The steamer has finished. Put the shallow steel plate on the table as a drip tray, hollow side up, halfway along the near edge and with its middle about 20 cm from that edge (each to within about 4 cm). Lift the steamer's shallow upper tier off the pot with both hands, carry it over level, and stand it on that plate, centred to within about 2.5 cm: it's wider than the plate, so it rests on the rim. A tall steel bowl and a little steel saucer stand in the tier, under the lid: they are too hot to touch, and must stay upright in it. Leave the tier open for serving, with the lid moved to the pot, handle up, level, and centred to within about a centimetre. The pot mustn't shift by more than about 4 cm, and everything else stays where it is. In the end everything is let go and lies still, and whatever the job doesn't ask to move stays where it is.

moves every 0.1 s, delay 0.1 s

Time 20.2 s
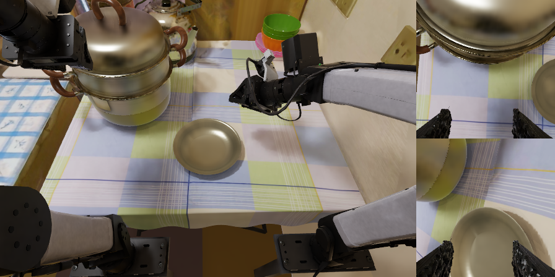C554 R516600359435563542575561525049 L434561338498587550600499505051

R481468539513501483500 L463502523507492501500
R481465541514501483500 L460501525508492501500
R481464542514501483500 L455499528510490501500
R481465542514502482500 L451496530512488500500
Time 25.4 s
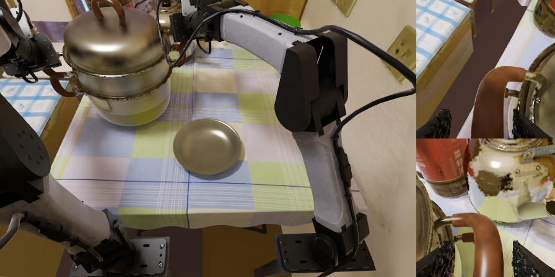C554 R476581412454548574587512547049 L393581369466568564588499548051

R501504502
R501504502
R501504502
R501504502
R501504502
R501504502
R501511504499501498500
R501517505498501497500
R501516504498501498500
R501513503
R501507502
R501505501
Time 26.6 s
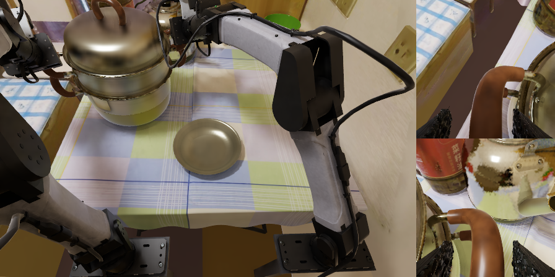C554 R476584413454550574588512547049 L393581369466568564588499548051

R499499499500500500500
R498492498501500501500
R498492498
R500493499
R500493499
R500493499
R500493499
R500493499
R500493499
R500493499
R500493499
R500493499
R500493499
R500494499
R500494499
R499490499501499501460 L500500500500500500460
R498486498502499502460 L500499500500500500460
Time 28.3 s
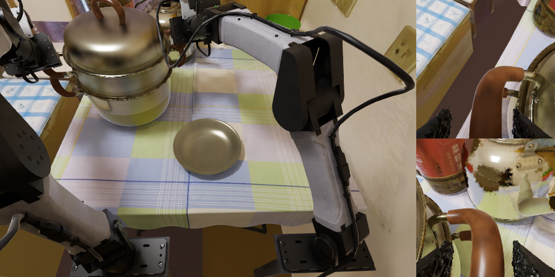C554 R476583413454549574588512547040 L393581369466568564588499548041

R498486498502499502470 L500498501501500500468
R496486497504496499482 L498498500500500501483
R497486498505494498482 L498498501500500502483
R499485499506493497483 L499497502500500502483
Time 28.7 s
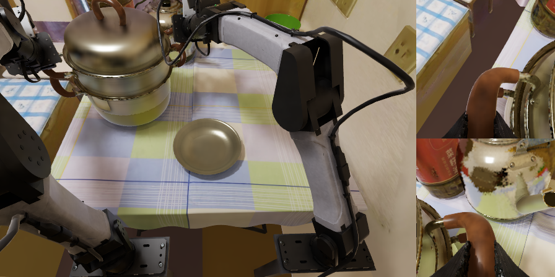C554 R476583413456550575590517541018 L394581369466568565588498548017

R499470500510493499490 L498488504504500503490
R498455501514493501490 L496478506507500505490
R497437500516493503490 L496464508509500506490
R497420500519494504490 L496450510511501507490
R498407496520496504490 L494441513512503507490
R498397493521498505490 L490432515513505508490
R504386483522501506490 L490427514513508508490
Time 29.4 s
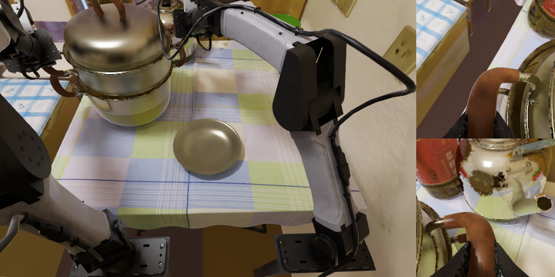C554 R478578413457550575590516541018 L396577369468568565588496548017

R509382472521503506490 L494431513511510506490
R525404463519504505490 L514449502509512505490
R541421460518505504490 L535464493508513503490
R553436457518505504490 L543474485508511504490
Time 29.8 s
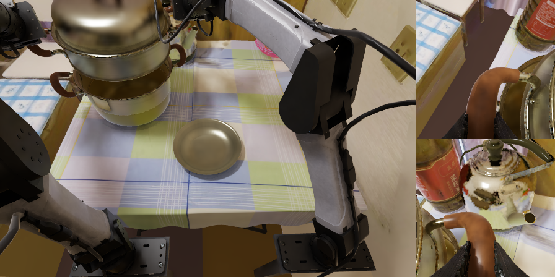C554 R482565408462547580592515535018 L397566369472566570591495542017

R553439461519504505490 L540473480510507505490
R547438465521503507490 L535469480512505506490
R543439467522502507490 L531468480512503507490
R541443466522502507490 L531470481512504507490
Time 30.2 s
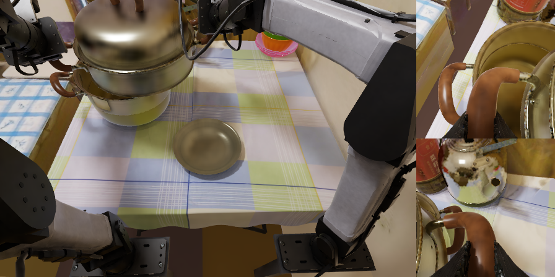C554 R499566393469550581595513529018 L412569360479569570593493536017

R542446465522502506490 L532472482512504506490
R542449465521502505490 L532474482511504505490
R542451465521502505490 L532476483511504505490
R541457464519502503490 L532477483511504504490
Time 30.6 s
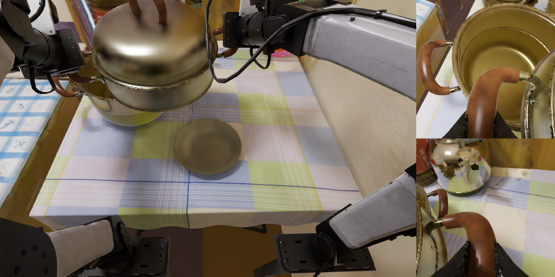C554 R514566379473549583596513524018 L425569351482567572595493531017

R541464462516501502490 L532479482510504503490
R539467462515499501490 L532480482510503503490
R538470461514498500490 L533482482509503502490
R537479462514498499490 L532489481508503501490
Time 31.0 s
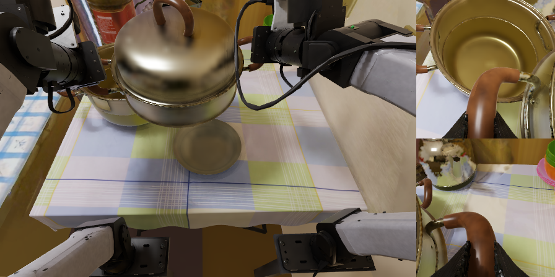C554 R528566366478546586597512519018 L438569343486565574596492525017

R533488463513497499490 L530496482507502501490
R524498474514496499490 L523506490509501501490
R515504485516495499490 L517513498511500500490
R503513498516494499490 L506521507511498500490
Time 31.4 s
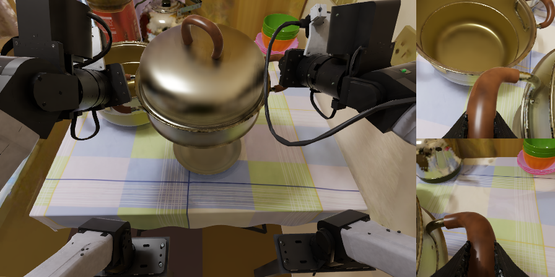C554 R541572353482546587598512514018 L450576335491565575598491520017

R495515508518493499490 L500520514513498501490
R491515514519493499490 L496516520515498502490
R490515518519493499490 L496513523517498502490
R489511519520493500490 L496509525518498502490
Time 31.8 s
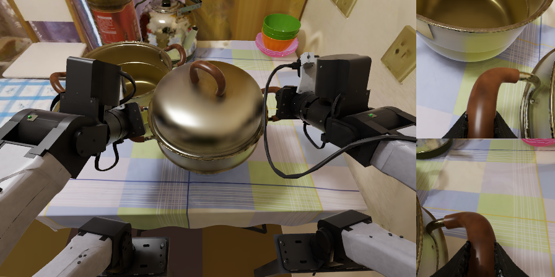C554 R543592350482551584598513513018 L452596332491569572598491520017

R488509520520493500490 L496507526518498503490
R489500519521494500490 L497501527517499503490
R490493519521495500490 L497497529517500503490
R492484518521495500490 L498489529516500503490
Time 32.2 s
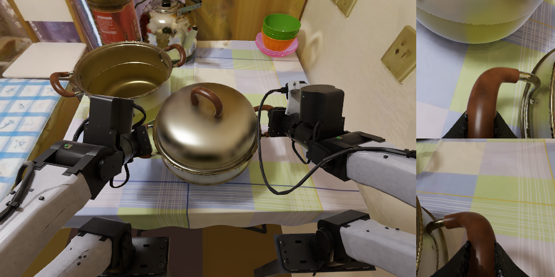C554 R542608351481552583598513515018 L451611331490570571597492522017

R492481516520495500490 L498487529515500503490
R493484511516495499490 L498487523512501503490
R494491506512495498490 L498491517508501504490
R497497503506497498490 L500495511503500501490
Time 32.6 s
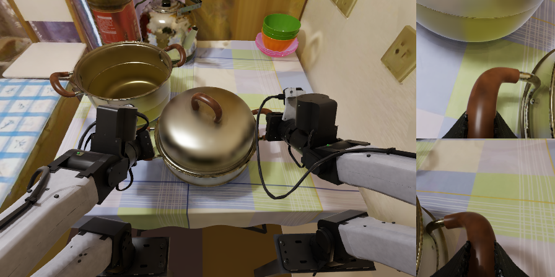C554 R542612352481549585598513514018 L451615333490568573597492521017

R500503501501498500490 L502499507499499499490
R499503501 L501499507
R499503501 L501497507
R497503500 L500497507
R497503500 L500497507
R497503500 L500497507
R498503501 L500497507
R497503501 L500497507
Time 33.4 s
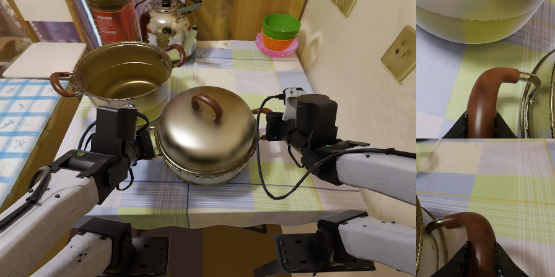C554 R542612352481549585598513514017 L451615334490567573597492521017

R497502500501497499490 L500497506
R497502500501497499490 L500497505
R498502500501497499490 L500497505
R498501500501497499490 L500497505
R497501500501497499490 L500497505
R497502500501497498490 L500497505
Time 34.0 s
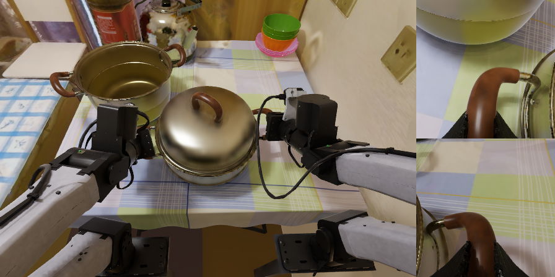C554 R543612353481549585598514514017 L451615334490568573597492521017

R497501500501497498490 L500497504
R498501500502497498490 L500497504
R498501501502497498490 L500497504
R498501501502497498490 L500497504
R498501501502497498490 L500497504
R498501500502497498490 L500497504
R498501500502497498490 L500497504
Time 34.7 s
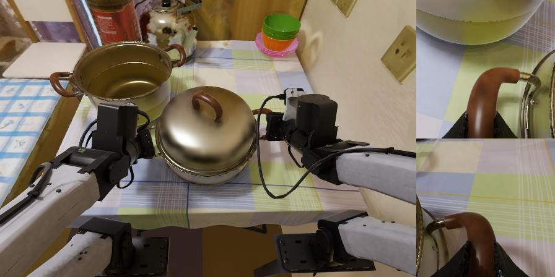C554 R543612353481549585598515513017 L451615334490568572598493521017

R498501500502497498490 L499497503501498498490
R498500500502497498490 L499497503501498498490
R498500500502497498533 L500497503501498498533
R498500500502497498533 L500497503501498498533
R498501500501498498526 L500497503501499499526
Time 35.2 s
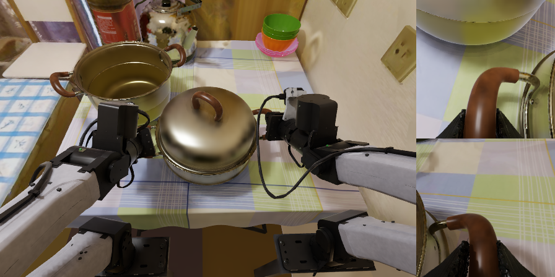C554 R542611353480547586598514515036 L451615335490568572597491522036

R500507497 L499497501
R501510496496500499500 L499497501
R501511495496500499500 L499497500
R501510495496500500500 L499498500
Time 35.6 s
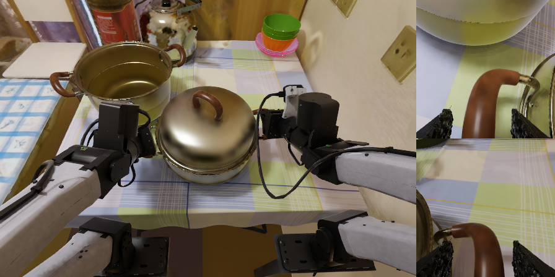C554 R542610354479545587598512517049 L452616335490568572597490523048

R501495494496501500500 L499482497
R502480492497501500500 L498467494501501501500
R500463489497498500500 L493453489502502502500
R497452487498495499500 L487452481501503504500
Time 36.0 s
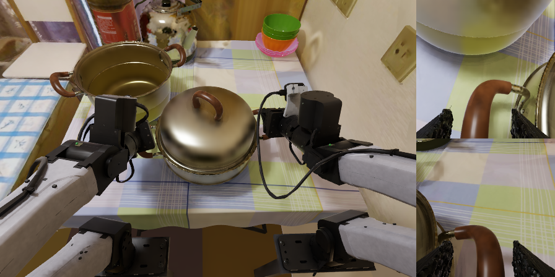C554 R542605354479543588598512518049 L452608336490565575596488523048

R493450484498488498500 L478461474500505507500
R491454482498482497500 L472469471499507509500
R481457478500475497500 L471472470501510511500
R470457474502470497500 L477471472502514512500
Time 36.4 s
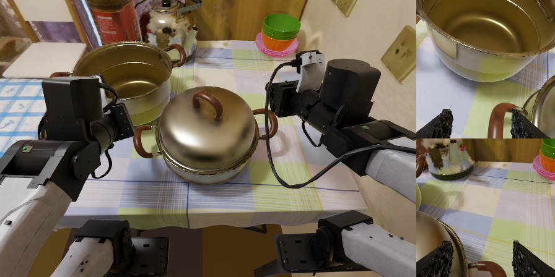C554 R539582353468533589595510530049 L442591333484556581596488527048

R448463462505466498500 L483471476503517512500
R435468453508465499500 L490471480504519511500
R435489451506471499500 L498478486503520509500
R445504456503478498500 L505484490502520506500
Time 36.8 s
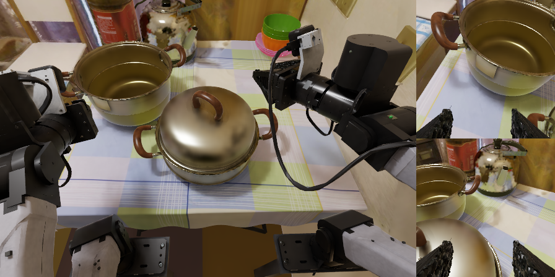C554 R524568344441523577580503560049 L428579326478547585596495527048

R456517472501485498500 L514493495500518504500
R461526486499489497500 L516501499499515502500
R469525498499492498500 L517506500498513501500
R473519503500492499500 L514507499497510500500
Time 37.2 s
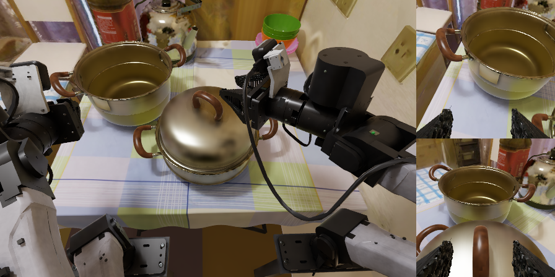C554 R506570334424520562563500577049 L427575324482543588598499520048

R489510505500497500500 L513507499497509500500
R499498503500501502500 L512507499497508500500
R503496500 L511507498497507500500
R503500499 L510507498497507500500
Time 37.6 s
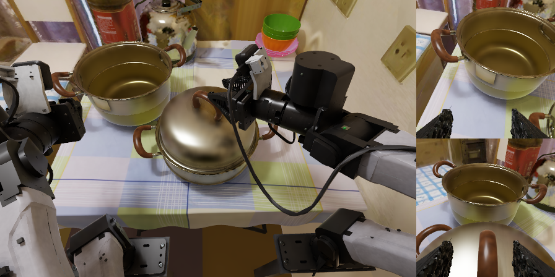C554 R502573336423521560561498579049 L428575325484543589598499518048

R503501499 L510507498497506500500
R503502499 L510507498497506500500
R503502499497501500500 L510507498497506500500
R503502498497501500500 L509507498497506500500
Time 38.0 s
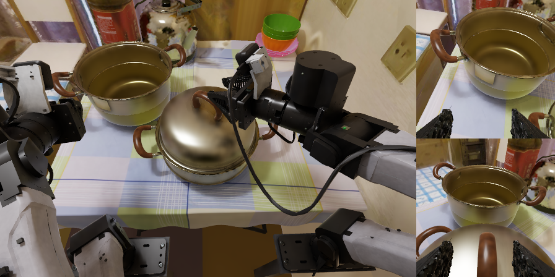C554 R502572336423520560561498579049 L428575325485543589598499517048

R502502498497501500500 L509507498497506500500
R502502498497501500500 L509507498497506500500
R502502498497501500500 L508506498497505499500
R503502498497501500500 L508506498497505499500
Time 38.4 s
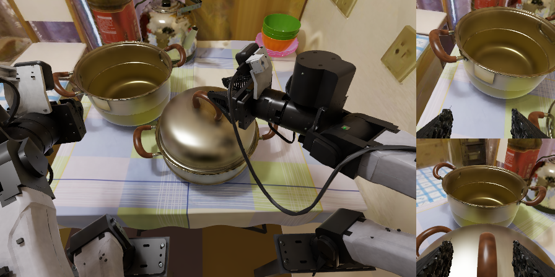C554 R502572336423520560561498579049 L428575325485543589599500517048

R503502499497501500500 L508506498497505499500
R503502499497501500500 L508506498497505499500
R502502498497501500500 L508505498498505500500
R502502498497501500500 L508505498498505500500
R502502498497501500500 L508505498498505500500
R503502498497501500500 L508505498498505500500
R503502498497501500500 L508505498498505500500
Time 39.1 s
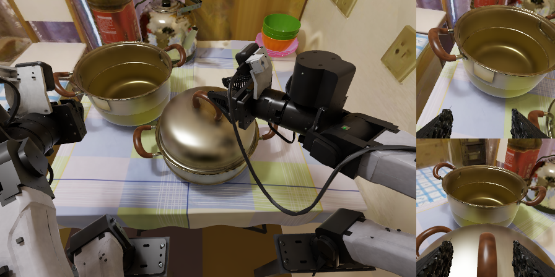C554 R502572336423520560561498579049 L428575325485544589599500517048

R503502498497501500500 L507504498498504499500
R502502498497501500500 L505503498499503499500
R502502498 L503502499
R503502498497501500500
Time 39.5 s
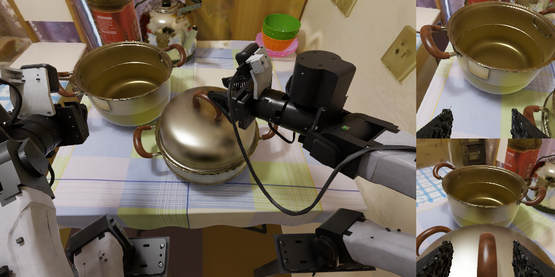C554 R502572336423520560561498579049 L430576324489545588599499513048

R503502499497501500500
R503502499497501500500
R502502498
R497516504495502500500
R492529510493503499500
R489535515493504499500
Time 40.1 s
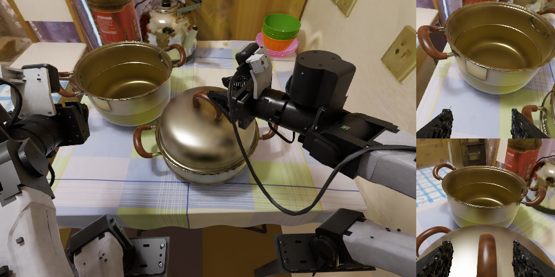C554 R501573337423519560561498579049 L431576324490545589599499512048

R487538514493503499500
R489529511495503501500
R490520510498503502500
R492516508498503502500
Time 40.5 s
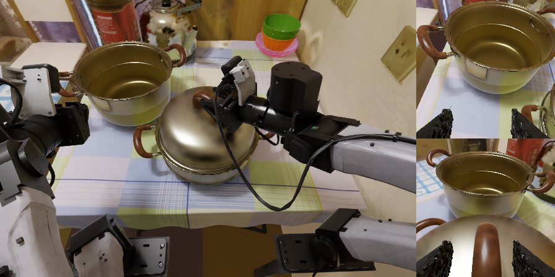C554 R497583341423524559561500579049 L431576324490545589599499512048

R494515507498503502500
R498510504498503502500
R501505501498503502500
R502504500497503501500
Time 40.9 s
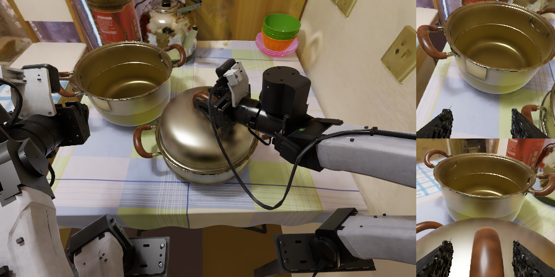C554 R494584343423521560561499579049 L431576324490545589599499512048

R502506499496503501500
R503508499496503500500
R503508499496503500500
R503508499495502500500
